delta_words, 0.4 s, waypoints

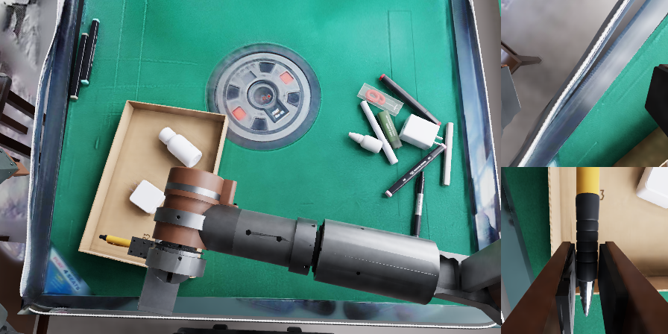R -162 651 16, -28 96 6, 22 0 98, 12. L -464 666 136, 0 96 26, 77 -17 61, 72. Camera 758, -3 97 24, 100 3 0

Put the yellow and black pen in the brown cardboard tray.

R right 1 down 32 away 3 tipaway 0 close 12 L down 2 near 1
